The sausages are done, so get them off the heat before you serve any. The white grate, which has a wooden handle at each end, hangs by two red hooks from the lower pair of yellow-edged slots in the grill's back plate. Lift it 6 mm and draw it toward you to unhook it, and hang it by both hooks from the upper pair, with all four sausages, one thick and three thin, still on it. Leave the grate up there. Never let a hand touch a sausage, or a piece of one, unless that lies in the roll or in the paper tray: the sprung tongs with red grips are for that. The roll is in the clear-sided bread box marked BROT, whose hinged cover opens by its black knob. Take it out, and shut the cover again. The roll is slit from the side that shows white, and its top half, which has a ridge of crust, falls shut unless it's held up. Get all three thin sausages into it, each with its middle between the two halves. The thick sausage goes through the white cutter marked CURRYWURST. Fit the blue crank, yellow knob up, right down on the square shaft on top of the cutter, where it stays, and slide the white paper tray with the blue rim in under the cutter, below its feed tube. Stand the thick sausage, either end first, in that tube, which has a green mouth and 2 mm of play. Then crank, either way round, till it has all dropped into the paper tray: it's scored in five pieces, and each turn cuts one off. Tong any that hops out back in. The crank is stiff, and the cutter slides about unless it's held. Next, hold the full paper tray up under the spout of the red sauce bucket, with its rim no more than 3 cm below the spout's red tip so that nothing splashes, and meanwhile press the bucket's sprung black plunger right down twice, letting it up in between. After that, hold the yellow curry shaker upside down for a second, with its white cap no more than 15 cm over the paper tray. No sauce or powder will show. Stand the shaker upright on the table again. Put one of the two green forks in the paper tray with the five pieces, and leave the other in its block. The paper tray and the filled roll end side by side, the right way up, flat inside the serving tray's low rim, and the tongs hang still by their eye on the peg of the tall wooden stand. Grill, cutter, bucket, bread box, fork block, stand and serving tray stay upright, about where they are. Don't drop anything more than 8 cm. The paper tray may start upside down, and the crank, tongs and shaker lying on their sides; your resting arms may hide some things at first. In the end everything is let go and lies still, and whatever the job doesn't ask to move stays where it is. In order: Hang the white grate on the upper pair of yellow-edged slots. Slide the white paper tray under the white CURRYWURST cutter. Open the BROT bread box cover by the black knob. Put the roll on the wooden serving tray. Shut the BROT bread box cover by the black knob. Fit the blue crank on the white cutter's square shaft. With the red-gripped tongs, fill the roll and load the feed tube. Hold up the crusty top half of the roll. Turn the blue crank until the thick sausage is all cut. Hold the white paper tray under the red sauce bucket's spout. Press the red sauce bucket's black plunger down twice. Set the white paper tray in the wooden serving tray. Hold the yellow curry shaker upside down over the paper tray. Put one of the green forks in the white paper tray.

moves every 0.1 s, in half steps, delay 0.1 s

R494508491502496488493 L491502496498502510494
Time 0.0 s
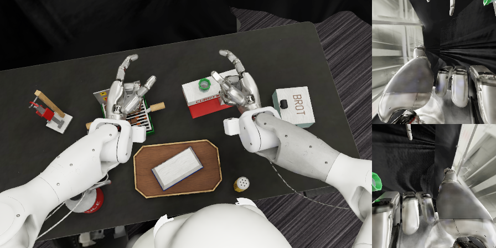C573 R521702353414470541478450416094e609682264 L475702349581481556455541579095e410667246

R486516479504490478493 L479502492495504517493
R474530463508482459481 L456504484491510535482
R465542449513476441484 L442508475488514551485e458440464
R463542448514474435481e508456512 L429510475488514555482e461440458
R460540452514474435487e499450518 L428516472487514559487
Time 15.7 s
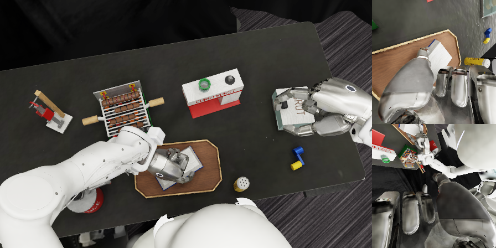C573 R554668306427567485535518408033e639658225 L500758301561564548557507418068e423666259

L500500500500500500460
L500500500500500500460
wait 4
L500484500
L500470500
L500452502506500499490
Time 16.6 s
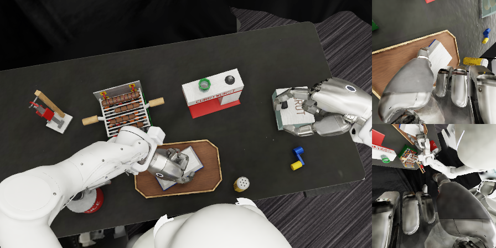C573 R554668306427567485535518408033e639658225 L501756300561564548557506418068e422664258

L502438502511500498490
L509428506534506494490
L517426507559510489490
L517434509568510486490
L517440507568512486490
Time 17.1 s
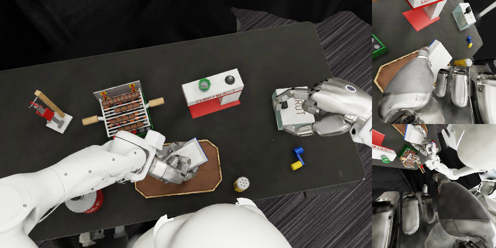C573 R554668306427567485535518408033e639658225 L504739301567541562554530421068e414657253

L519442506568512486490
L519444506568512486490
L519446506568512486490
L521444506568512486490e494520489
L521444506568512486490e499522494
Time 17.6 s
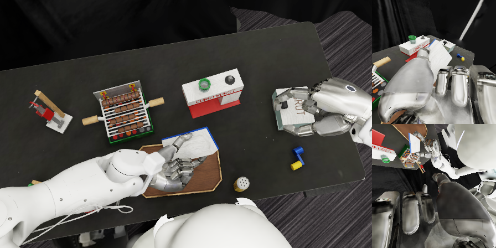C573 R554668306427567485535518408033e639658225 L509723303577488563552568448068e409658249

L520446504568512486490
L522446504568512486490
L521444506568512486490
L523444506568514486490
L524444504570514487490
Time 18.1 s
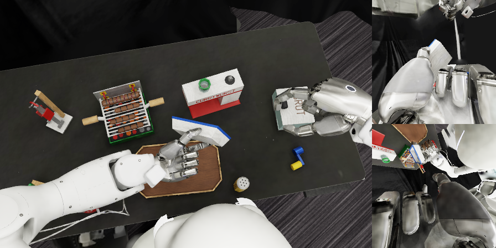C573 R554668306427567485535518408033e639658225 L515708305578445530559580492067e412663250

L524444504570512487490
L523444506568512486490
L521446506566512486490
L522446504564514485490
L518458503551510489490
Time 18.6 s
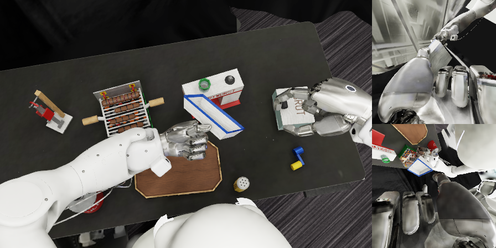C573 R554668306427567485535518408033e639658225 L520692307571433479570563534067e421667257

L514468503538506493490
L512474502532506494490
L510476502528506493490
L506486501515504497490e510514500
L502496500e501512496
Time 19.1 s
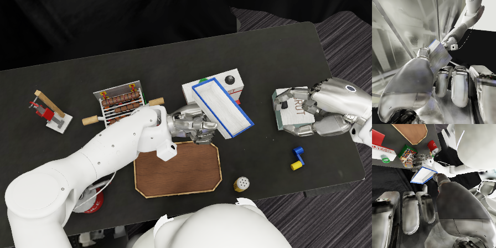C573 R554668306427567485535518408033e639658225 L524684308564439453576544547067e428669261

hold
hold
hold
R489504496
R479508492
R458514486
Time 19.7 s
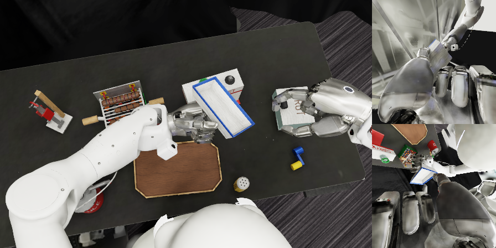C573 R552668305427567485535518408033e639658226 L524684308564440452577544547067e428671260

R438518482502502500500
R444518483
R454514485
R467510490
R481506494
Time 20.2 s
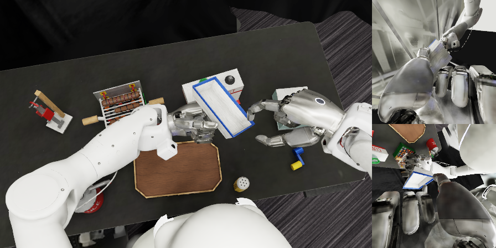C573 R539672301427567487534519408033e638658228 L524684308564440452577544547067e428671260

R490502498
R498502500
hold
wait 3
R490510498
R482522499
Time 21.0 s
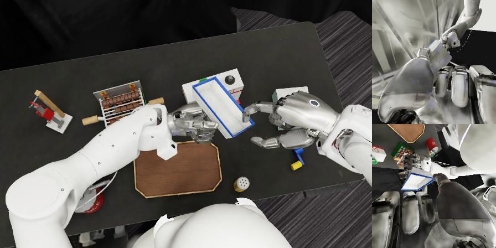C573 R537673301427567487534519408033e638657230 L524684308564440452577544547067e428671260

R482528499500500498500
R482526499
R484520501498500498493
R487516502498500500493
R491510506500500500481
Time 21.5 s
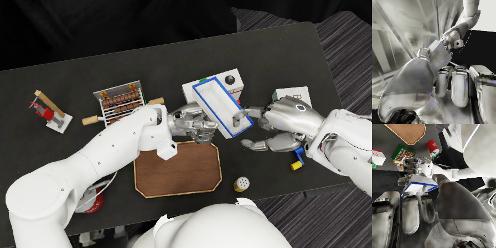C573 R532679300428568486534518408028e637657233 L524684308564440452577544547067e428671260

R494504509500500500484
R497500506500500500487
R498500500500500500493
hold
hold
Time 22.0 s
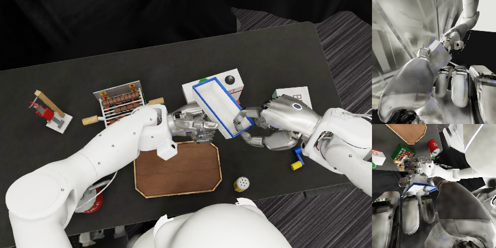C573 R531680301428568486534518408000e636657235 L524684308564440452577544547067e428671260

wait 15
L500500500500500500508
hold
hold
hold
hold
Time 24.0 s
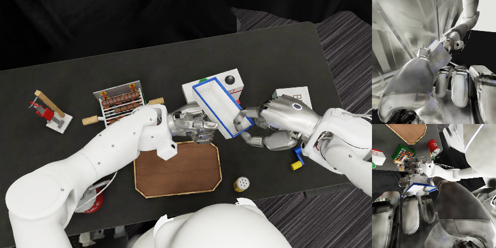C573 R531680301428568486534518408000e636657235 L524684308564440452577544547067e428671260

L500500500500500500518
L500500500500500500518
L500500500500500500508
hold
hold
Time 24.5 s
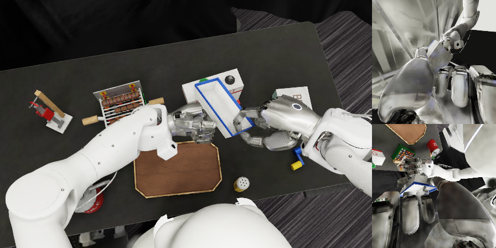C573 R531680301428568486534518408000e636657235 L524684308564440452576544547079e428671260

hold
hold
L498502500500500500513
L496504501500500500513
L481518513500500500506
L467532524
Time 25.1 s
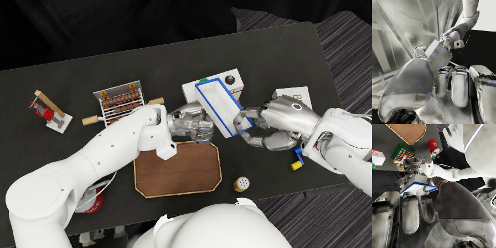C573 R531680301428568486534518408000e636657235 L523685309564440452576544547091e427671260

L447538523500494508496
L431542520501486516500e460506472
R502504500502502498500 L402542510504472535485e411476445
R502508500 L382542498507460552487
R504538501508508491500 L374536497509458552486
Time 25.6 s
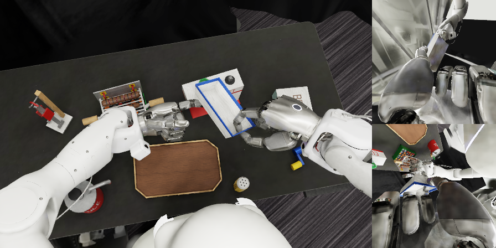C573 R531681301428568487534519408000e637657234 L504696313581455463558556559078e417669252

R508568500515514485500 L374536497507458550490
R506586501512514488500 L372534499505460548491
R502596502510510492500 L372532499506462544494
R498598502508508491500 L374532499505466538500
R498598502505508493500 L376532499506468536500
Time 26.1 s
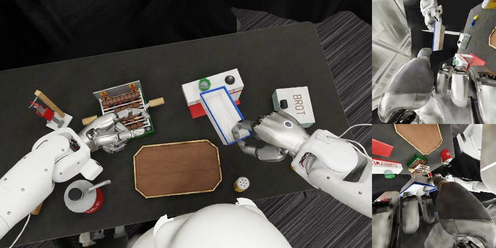C573 R532702302435576502527525407000e636660234 L470705312600499496504566575058e396654228

R498598502505506493500 L376530499506468534500
R495600503505506493500 L374530499505468529500
R493598505506508491500 L376530499505470529500
R493598505506508489500 L376532499505470529500
R492598509503510484500 L376534501504470531500
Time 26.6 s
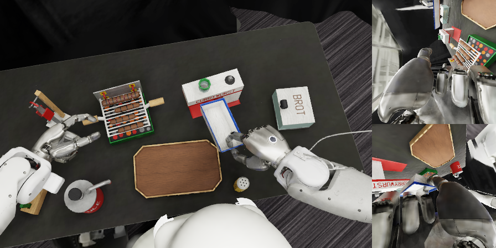C573 R532729303442581512522529407000e632665244 L437713312593527525463557573058e392648212

R489596514500512480500 L380534502504470533500
R484580521495514473500 L382540509505470540500
R481566527492516468500 L383546515504472543500
R484542521492512476500 L398554526501476551500
R490524512495508485500 L412562536500478557500
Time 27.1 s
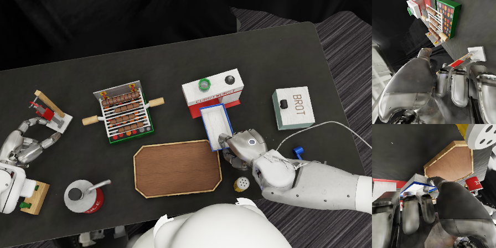C573 R529751309465593515516521404000e621671258 L404724315566557550427532560058e391648209

R495512505499504494500e491516502 L434554537499482549500
Re503516493 L451546532498486542500
L470532521499492528500
L483520513499496516500
L491510506499496508500
